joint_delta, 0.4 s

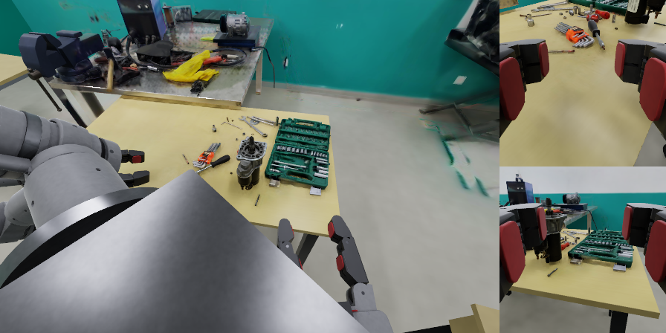R joints 102 -71 -11 108 -86 -51 -85, 380 113 205, 66 75 3, 75 -66 -1, 106. L joints -37 -57 -2 -47 -118 113 105, 209 697 87, 89 -29 -34, -33 -94 -5, 92. Torso joints 462. Base. Head 46 48. Camera 118 44 677, 47 48 -75, 71 -70 0

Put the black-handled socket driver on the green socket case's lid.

R500500500500500500500499 L500500500500500500500506 B498481499
